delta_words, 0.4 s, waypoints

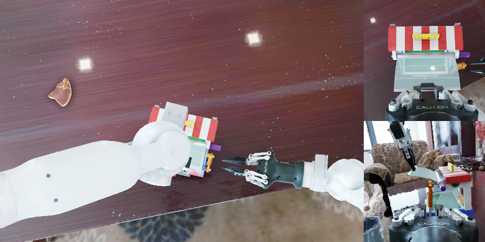R 113 1019 273, -97 18 19, 21 12 97, 19. L -21 948 262, 5 98 20, 97 0 -24, 26. Camera 1148, 0 93 36, 100 0 0

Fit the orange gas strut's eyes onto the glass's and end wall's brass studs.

R right 16 up 1 near 3 tipaway 0 open 1 L right 0 tipaway 0 close 10
